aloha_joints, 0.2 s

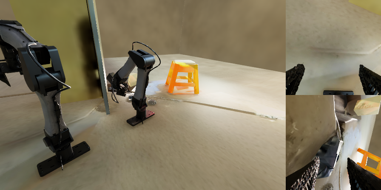R joints 6 78 32 -13 47 -32, 289 -325 86, 42 -69 -58, 20 -56 81, 50. L joints 12 78 99 -85 5 10, 276 273 312, 45 1 -89, 1 -100 0, 94. Camera -551 289 509, 66 -64 -40, -69 -72 0
[0.202, 1.359, 1.732, -1.479, 0.091, 0.174, 1.00, 0.106, 1.368, 0.566, -0.221, 0.815, -0.567, 0.53]

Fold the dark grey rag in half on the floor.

[0.202, 1.359, 1.732, -1.479, 0.091, 0.174, 1.00, 0.002, 1.196, 0.658, -0.486, 0.652, -0.418, 0.68]
